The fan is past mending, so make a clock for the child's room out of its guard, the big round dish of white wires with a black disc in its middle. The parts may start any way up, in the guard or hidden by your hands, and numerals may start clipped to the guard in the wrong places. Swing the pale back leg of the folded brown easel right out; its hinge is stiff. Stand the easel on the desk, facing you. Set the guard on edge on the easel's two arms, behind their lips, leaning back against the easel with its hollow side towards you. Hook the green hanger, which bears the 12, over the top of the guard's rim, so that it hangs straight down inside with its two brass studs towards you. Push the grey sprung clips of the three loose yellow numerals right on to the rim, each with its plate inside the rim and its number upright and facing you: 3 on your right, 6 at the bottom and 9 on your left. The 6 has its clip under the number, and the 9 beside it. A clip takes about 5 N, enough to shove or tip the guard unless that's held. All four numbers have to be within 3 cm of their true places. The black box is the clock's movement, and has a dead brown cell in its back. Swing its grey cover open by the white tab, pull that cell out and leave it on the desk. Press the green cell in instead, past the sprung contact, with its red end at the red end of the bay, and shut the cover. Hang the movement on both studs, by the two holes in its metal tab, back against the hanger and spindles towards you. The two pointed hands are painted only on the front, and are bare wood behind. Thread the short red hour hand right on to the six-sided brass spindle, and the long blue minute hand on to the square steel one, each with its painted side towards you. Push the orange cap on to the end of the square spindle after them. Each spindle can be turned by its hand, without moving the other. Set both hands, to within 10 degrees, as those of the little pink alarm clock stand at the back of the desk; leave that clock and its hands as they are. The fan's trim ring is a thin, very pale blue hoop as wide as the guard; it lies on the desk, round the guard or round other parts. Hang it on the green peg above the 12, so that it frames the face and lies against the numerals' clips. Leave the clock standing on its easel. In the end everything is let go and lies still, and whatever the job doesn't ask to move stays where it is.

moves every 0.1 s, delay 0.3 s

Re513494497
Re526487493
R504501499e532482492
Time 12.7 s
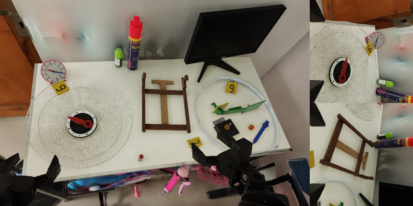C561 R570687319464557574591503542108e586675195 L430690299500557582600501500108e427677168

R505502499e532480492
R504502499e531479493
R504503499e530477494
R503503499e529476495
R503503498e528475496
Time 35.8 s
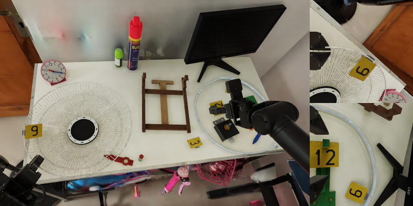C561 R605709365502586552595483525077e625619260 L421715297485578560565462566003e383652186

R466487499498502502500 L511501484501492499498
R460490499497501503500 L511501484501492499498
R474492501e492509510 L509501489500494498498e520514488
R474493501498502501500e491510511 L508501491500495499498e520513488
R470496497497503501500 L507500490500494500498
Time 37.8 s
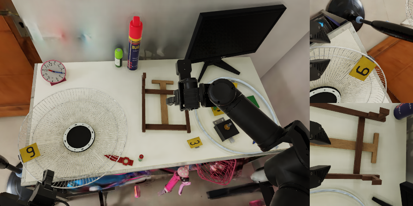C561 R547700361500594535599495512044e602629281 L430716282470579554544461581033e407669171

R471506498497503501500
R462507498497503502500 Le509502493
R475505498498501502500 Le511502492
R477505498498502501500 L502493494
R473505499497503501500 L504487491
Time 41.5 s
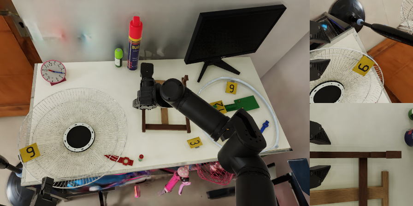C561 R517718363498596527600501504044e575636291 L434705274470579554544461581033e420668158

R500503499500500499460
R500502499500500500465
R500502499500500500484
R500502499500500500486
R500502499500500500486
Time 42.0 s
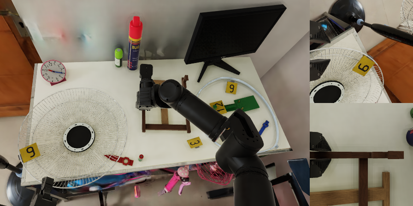C561 R517720363499596527600500504014e574637290 L434705274470579554544461581033e420668158

R500501499500500500486
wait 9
Re495513495
Re490526490
Re485531487
R497500500e480529487
R497500500e477526487
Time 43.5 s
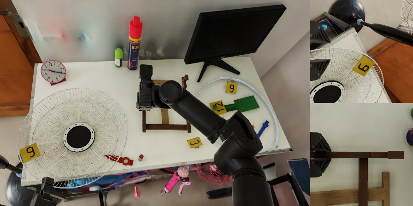C561 R518721363500596528600499505014e572641288 L434705274470579554544461581033e420668158

R497500499e473522487
R497500499e471519488
R496500498e476512491
R496500498
R497500498
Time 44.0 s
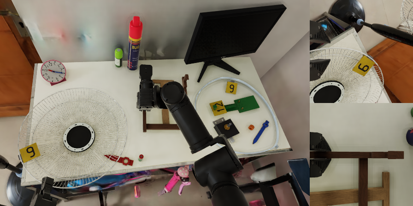C561 R518721363500596528600498505014e563653283 L434705274470579554544461581033e420668158

R498501499
R498501499
R498501499
R498501499
R498501499
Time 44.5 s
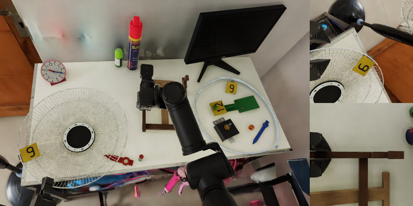C561 R518720363499596528600500503014e558656281 L434705274470579554544461581033e420668158

R498500499
R498500498
R498500499
R498501499
R499501499
hold
R499485499
R499470498
R497466503501499501490
R500467502508494502490e521503498 Le510500495
R505468496513490502490e537512490 Le512500494
R514477492515488500490
R511483490515488501490
R511485491515488501490
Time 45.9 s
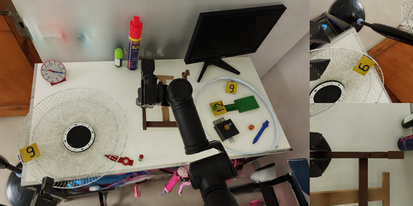C561 R518707361494594534599502511014e564657279 L434705274470579554544461581033e422668158

R512484491515488501490e549503481 Le509500495
R512483491514487501490e553497481 Le512500494
R514484491514487500490
R512485492514486501490
R513485493513486501490
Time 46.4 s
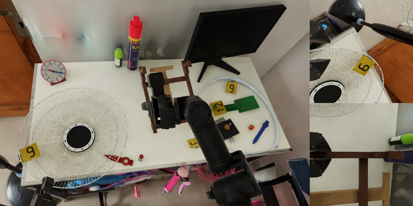C561 R522699355481582554594500534014e585662268 L434705274470579554544461581033e425668156

R514485494512486500490
R514485494512485500490
R514486496511484499490 Le507499497
R514488497510484498490 Le508499496
R514489498509484497490
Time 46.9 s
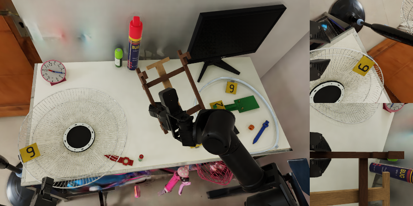C561 R526693351462568562581493558014e607655257 L434705274470579554544461581033e426668156

R513491498509484496490
R513490500509484496490
R513491499508484496490
R513493502507487495490 L504495514502505501466
R511494503507489495490 L508490528504510502466
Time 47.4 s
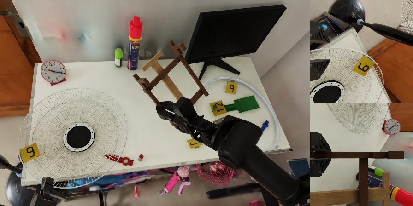C561 R531688348445561558559479578014e623640249 L434705274470579554544461581033e427669156

R508493504506490496490 L508487534506511503476
R509494505506491495490 L509487534506511503495e494515524
R508494506506491494490 L511487533505511503500e496515526
R507492506506490494490 L511485533504510503500
R506491507507490494490 L513484532504511504500
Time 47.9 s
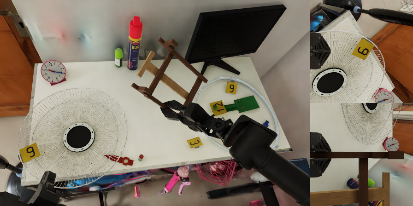C561 R536687347439561551539467586014e628631247 L438701286477574563557458571000e423673164

R506491507507491494490 L515483531504511505500
R505492506506491494490 L517484529504511504500
R505492507507492494490 L519483528503511504500
R505491508507492493490 L521482526503511506500e501511535
R504492507506491493490 L522481525503511506500e504510535
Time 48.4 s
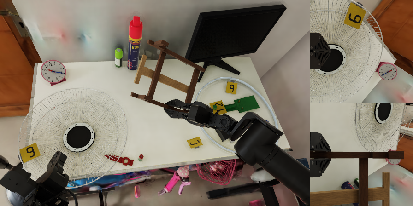C561 R538687347437564544518457588014e629629248 L446693301486569571572457555000e420679179

R503490508507492494490 L524482522503510505500
R503491507507492494490 L525482522504510506500
R503492507507491493490 L528483520503510506500
R503492508507492493490 L528482520503510506500
R502491507507492493490 L529482520504510506500e511503534
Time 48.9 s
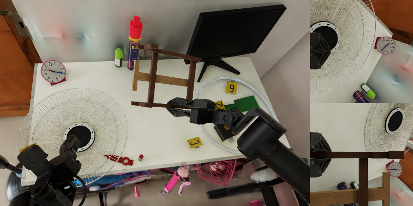C561 R540686348439568540497448585014e628629249 L458685312493564577585463538000e420683196

R502491506507492493490 L529483519504510507500e512502532
R501490506507492493490 L531484517505509506500
R501490506507492493490 L532484516506509506500
R500490506508493494490 L533487514506509506500
R500491506508493493490 L533488514508509506500
